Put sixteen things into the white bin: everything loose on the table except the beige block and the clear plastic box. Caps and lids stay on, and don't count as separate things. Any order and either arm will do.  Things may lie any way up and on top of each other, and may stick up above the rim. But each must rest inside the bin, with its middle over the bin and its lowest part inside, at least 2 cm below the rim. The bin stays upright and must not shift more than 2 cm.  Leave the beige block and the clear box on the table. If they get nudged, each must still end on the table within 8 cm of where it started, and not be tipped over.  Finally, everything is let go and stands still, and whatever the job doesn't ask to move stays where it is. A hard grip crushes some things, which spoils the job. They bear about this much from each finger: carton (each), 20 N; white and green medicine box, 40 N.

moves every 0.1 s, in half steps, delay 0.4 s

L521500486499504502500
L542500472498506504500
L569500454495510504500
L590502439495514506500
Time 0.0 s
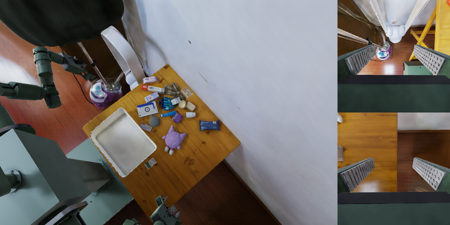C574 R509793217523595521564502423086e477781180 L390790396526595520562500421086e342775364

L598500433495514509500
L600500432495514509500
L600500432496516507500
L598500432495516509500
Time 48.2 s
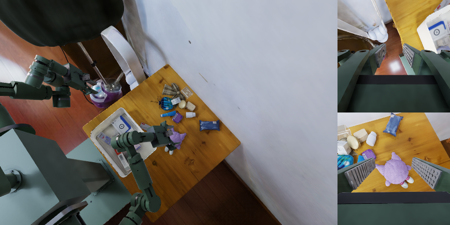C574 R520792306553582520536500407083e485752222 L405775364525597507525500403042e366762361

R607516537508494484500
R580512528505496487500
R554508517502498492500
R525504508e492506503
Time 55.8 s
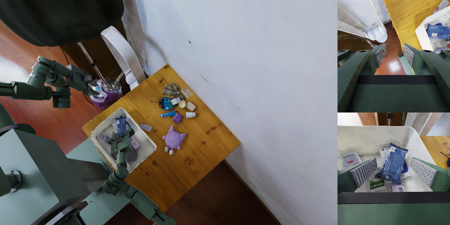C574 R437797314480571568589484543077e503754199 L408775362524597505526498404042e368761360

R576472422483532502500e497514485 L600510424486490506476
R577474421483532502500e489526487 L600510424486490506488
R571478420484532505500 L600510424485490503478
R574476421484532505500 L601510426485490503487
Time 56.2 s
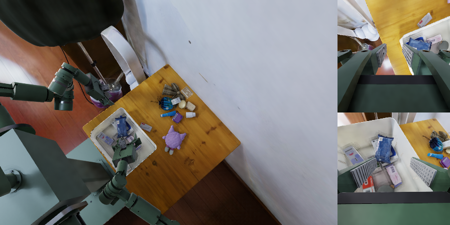C574 R452789299494579561596488524077e506750197 L429778346520598496535489407033e375756354

R579474421484532505500e497508492 L599516425484490505500
R579474421483532507500e491518495 L599522425485490503500
R572478422484530510500 L586546434487492503500e524450488
R573476423486532509500 L575568442487494503500e519458494
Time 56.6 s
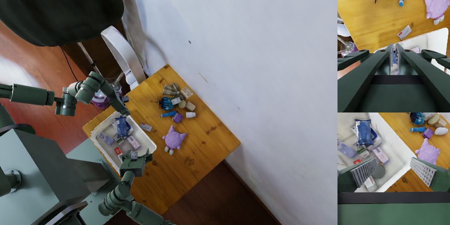C574 R471783278508588548600493497077e507751194 L455781327517597484543478413000e385746345

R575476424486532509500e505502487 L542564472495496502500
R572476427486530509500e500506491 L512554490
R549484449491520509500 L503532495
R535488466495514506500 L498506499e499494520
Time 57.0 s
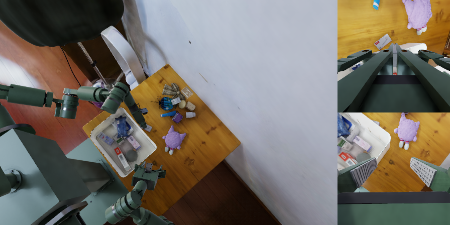C574 R489778260512594533596497473077e508751191 L476791312517595474549469419000e391737340

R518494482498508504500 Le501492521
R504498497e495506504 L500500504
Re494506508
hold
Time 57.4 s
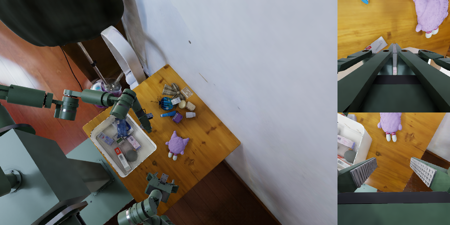C574 R501775247511597523591500458077e509751189 L477798310516595474550469419000e391737339

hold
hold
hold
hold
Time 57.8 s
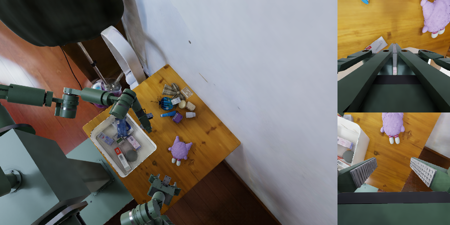C574 R501775246511597523590500456077e509751188 L477798310516595474550470419000e391736341

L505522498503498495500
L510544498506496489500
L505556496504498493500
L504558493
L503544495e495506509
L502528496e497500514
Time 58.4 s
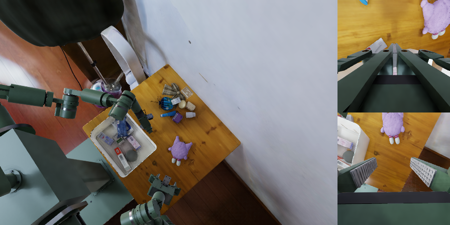C574 R501774247511597523590500457077e509751188 L478801310520595476550469419000e390739341

L501514523
L500504543
L500500552
L500500556
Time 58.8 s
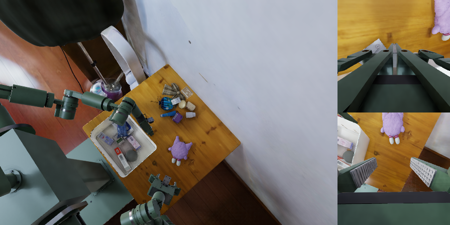C574 R501774247511597523590500457077e509751188 L479812309522595477550469419000e388744342

L492500554
L486500553
L487474534502500501514
L491448513504500502507
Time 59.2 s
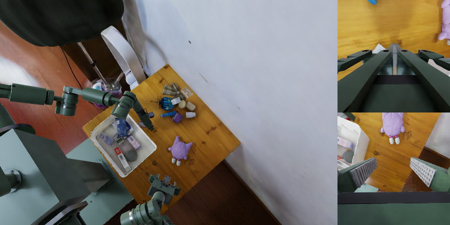C574 R501774247511597523590500457077e509751188 L479813320522595477549469419000e387743347

L477446513524512506534
L458450516544522511528
L467460512538520509538
L478472509529516506522
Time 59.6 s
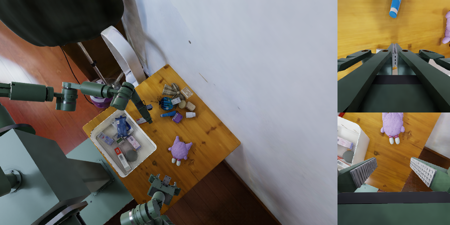C574 R501774247511597523590500457077e509751188 L476807327521595479550471418006e386741351

L487488504514508503513
hold
hold
hold
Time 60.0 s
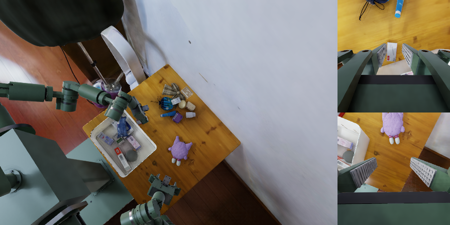C574 R501774247511597523590500457077e509751188 L469798330512599504538499408048e390736348

hold
L499522502500506500500
L498544504500510500500
L498554504
L501556503e489538483
L502542501e491532478
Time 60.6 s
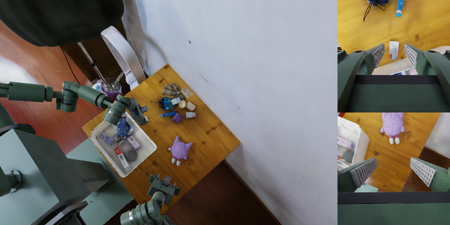C574 R501774247511597523590500457077e509751188 L468799330513599505536500407049e390736348

L500530496
L499514497500502500495
L498504499500502500495
L500500500500500500495
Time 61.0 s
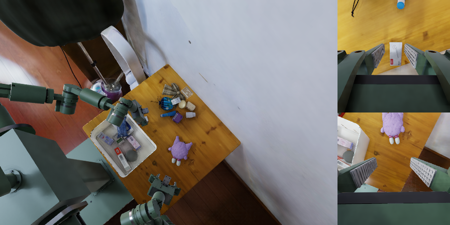C574 R501774247511597523590500457077e509751188 L469811331513599505533500406049e388742347

L500500500500500500489
L500500500500500500489
L500500500500500500489
L500500500500500500489
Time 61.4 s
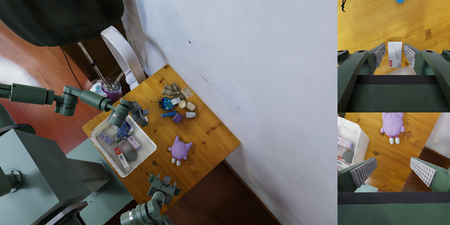C574 R501774247511597523590500457077e509751188 L469813331513599505533500405044e387744346

L500500500500500500495
L500500500500500500489
L500500500500500500489
L500500500500500500495
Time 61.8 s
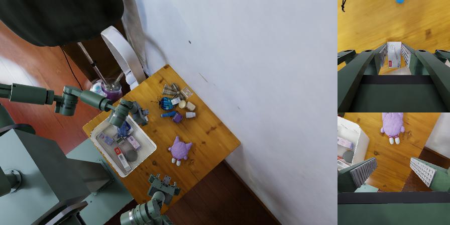C574 R501774247511597523590500457077e509751188 L469813331513599504533500405032e387744346

L500500500500500500495
L501488503500500500495
L503476504500500500505
L505462503
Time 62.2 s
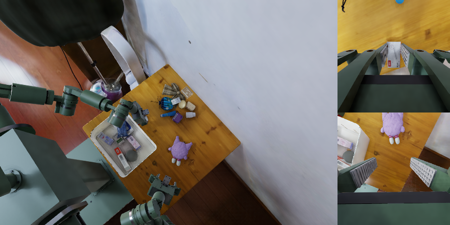C574 R501774247511597523590500457077e509751188 L469813331513599504533500405030e387743346

L505454503
L505462503e508486493
L505470503e506488492
L503484499
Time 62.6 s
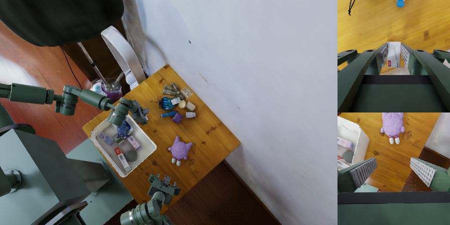C574 R501774247511597523590500457077e509751188 L469809332513599505533500406030e388742346

L501496498
hold
hold
L500476500
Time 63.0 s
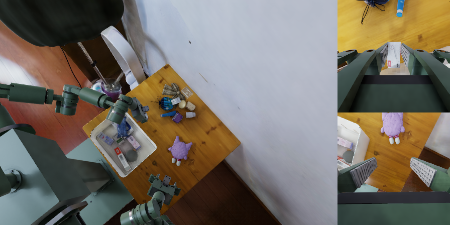C574 R501774247511597523590500457077e509751188 L470802332513599505533500406030e390738345

L500452500
L504422488501510498500
L504398475504520497500
L507420447507544495500
L508450423509564491500
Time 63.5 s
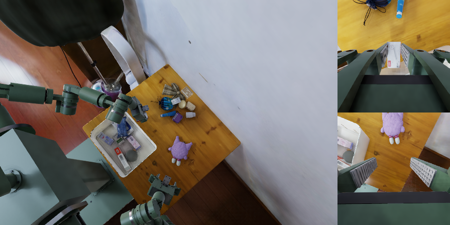C574 R501774247511597523590500457077e509751188 L470796332513599505533500405030e391735345

L505476417507568490500
L506494415507570490500
L505500417506568489500
L503500416504568488500
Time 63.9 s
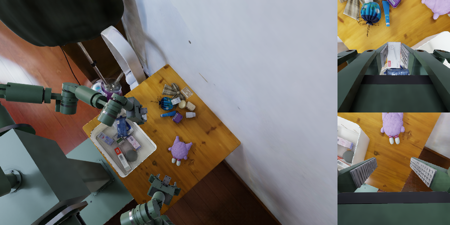C574 R501774247511597523590500457077e509751188 L471779321518598504500504400030e393729343

L503508416503568490500
L504516419501568489500
L502552431498556490500e485550485
L501590446499544493500e476572481
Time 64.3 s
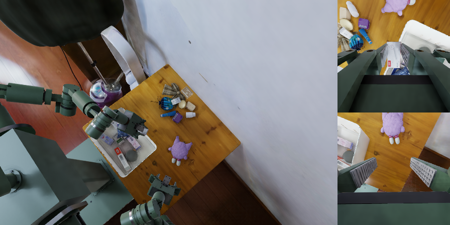C574 R501774247511597523590500457077e509751188 L472778302527596496448511415030e393731341

L498594470499524497500
L497586494
L498566499e479548480
L497548501e479544471
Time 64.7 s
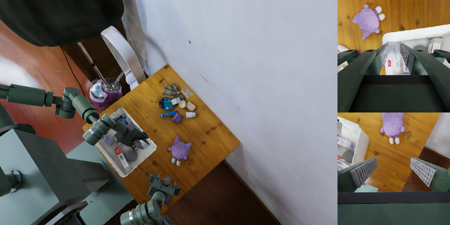C574 R501774247511597523590500457077e509751188 L473790286530594483417517447030e391738339

L496536495
L499530497
L500516500500500500515
L497502501500500500515e491516478
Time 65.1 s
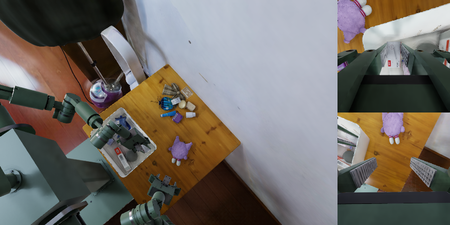C574 R501774247511597523590500457077e509751188 L473803286529594483416517449030e387748336

L500500500500500500512e492514476
L498502495
hold
hold
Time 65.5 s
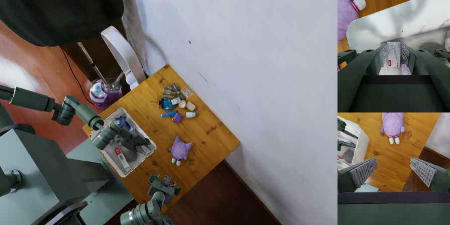C574 R501774247511597523590500457077e509751188 L473808286529594483416517449040e385751334

hold
hold
hold
hold
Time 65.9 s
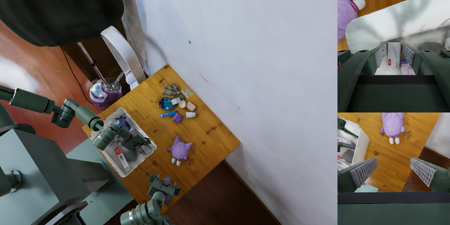C574 R501774247511597523590500457077e509751188 L473808285529594482416516448042e384753332

L500472500
L500444500
L504410502
L504382505498498499500
L519404546496478500516
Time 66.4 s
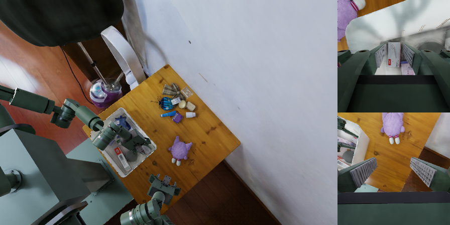C574 R501774247511597523590500457077e509751188 L473806285529594482416516449042e386751332

L532436586491462500516
L535484606489456499525
L539522617489450499517
L538532619489450499525e483512559
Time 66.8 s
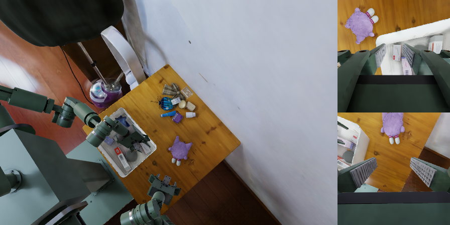C574 R501774247511597523590500457077e509751188 L474785290530594483420515442046e389744333

L538534619490450497518e482508561
L538534623491450495512
L537534620489450494505
L534532617489450494500
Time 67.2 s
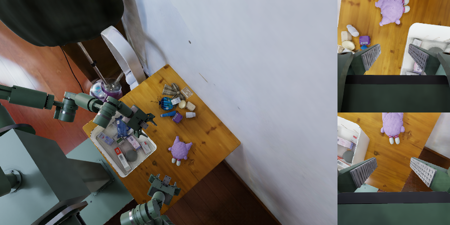C574 R501774247511597523590500457077e509751188 L482785312536592486443510418070e388743339

L533532614491452495500
L525524587496464495500
L517516558497476496500
L508510529496488498500
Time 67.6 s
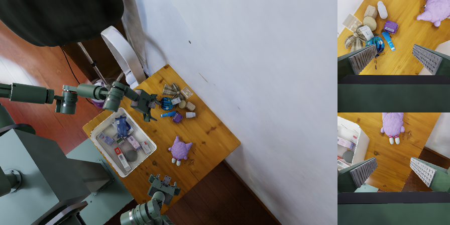C574 R501774247511597523590500457077e509751188 L491793338544590495480504402083e385746349

L501502507
hold
hold
hold
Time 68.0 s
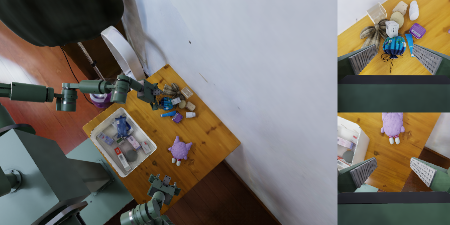C574 R501774247511597523590500457077e509751188 L496797355547588502504500400083e384746351

L506520497
L514542494500504500500
L513554496
L513558497
L508544497
L504528500
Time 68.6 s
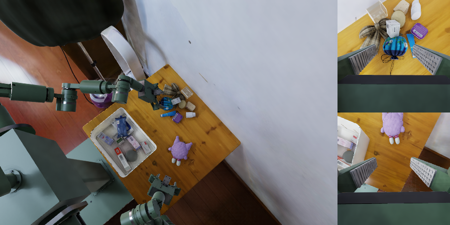C574 R501774247511597523590500457077e509751188 L497802355547588501503500400083e384746350

L502514501500500500495
L500502500502500501495
L500500500502500501495
L500500500500500500490
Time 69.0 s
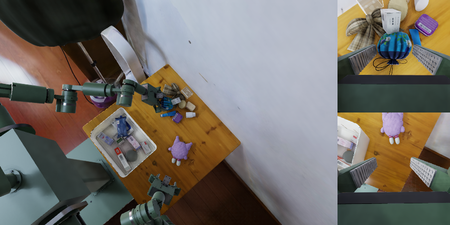C574 R501774247511597523590500457077e509751188 L500812355547588501503500400083e384746349

L500500500500500500490
L500500500500500500490
L500500500500500500490
L500500500500500500495
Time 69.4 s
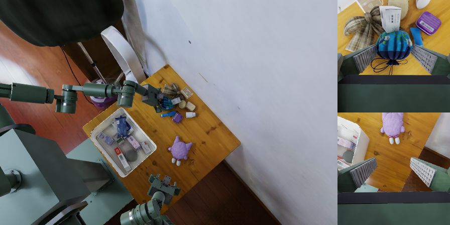C574 R501774247511597523590500457077e509751188 L500812355547588502503500400076e384746349

L500500500500500500495
L500488500500500500495
L500476500500500500505
L502462501
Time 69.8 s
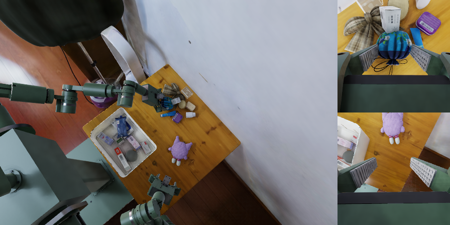C574 R501774247511597523590500457077e509751188 L500812355547588502503500400070e385746349

L502454501
L503460499
L501470498
L500484500e500492513
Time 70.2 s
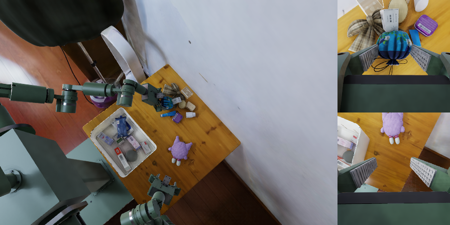C574 R501774247511597523590500457077e509751188 L499808355546589502503500400070e385745349

Le498496512
hold
hold
hold
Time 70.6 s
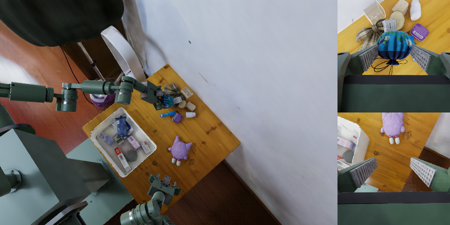C574 R501774247511597523590500457077e509751188 L500801354547588501503500400070e386743350

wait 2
L492494480
L483486460497500501500
L468476432494502499500
L459468409494504499500
L457468401494504499500
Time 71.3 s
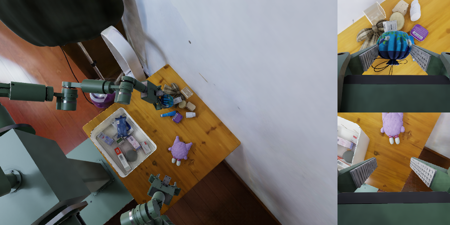C574 R501774247511597523590500457077e509751188 L499800354547588502503500400070e386743351

L456464398494504499500
L454466397493504501500
L454466397494504499500e499512477
L456464398494506499500e500508478
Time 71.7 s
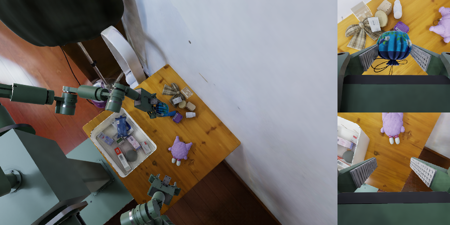C574 R501774247511597523590500457077e509751188 L492794338547588498501497400071e384749347

L454464402495506502500
L454470397494504499500
L455476396494504499500
L462528417495504502500
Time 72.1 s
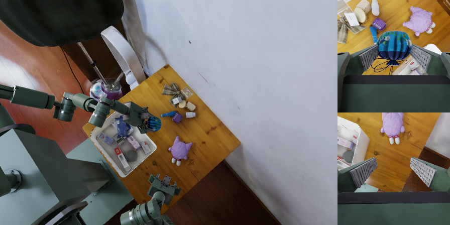C574 R501774247511597523590500457077e509751188 L481786315547588492498492400071e383753340

L473576439
L483586471
L496582495
L497564501
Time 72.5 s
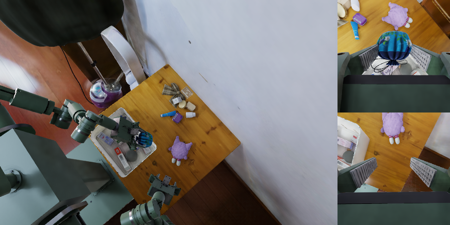C574 R501774247511597523590500457077e509751188 L471783291546588486494487401071e381757331

L497548501e472530481
L500536500e474528473
L497530496
L498516499498500499515
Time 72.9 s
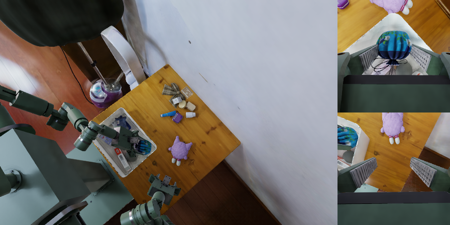C574 R501774247511597523590500457077e509751188 L469799288546588486494487401071e375765330

L497504501498500499515
L500500500500500500512e494504481
L500500500500500500505e497504480
hold
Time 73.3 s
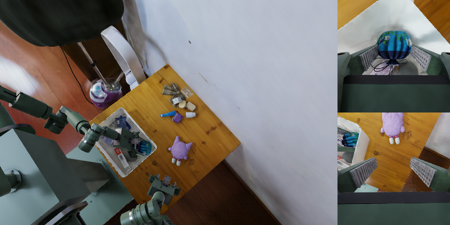C574 R501774247511597523590500457077e509751188 L469806288546587485494486401073e371769327

hold
hold
hold
hold
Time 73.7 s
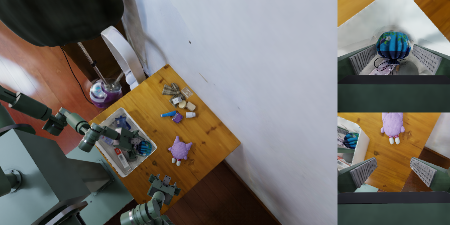C574 R501774247511597523590500457077e509751188 L469806288546587485494486401083e370770325

hold
hold
L500478500
L500454500
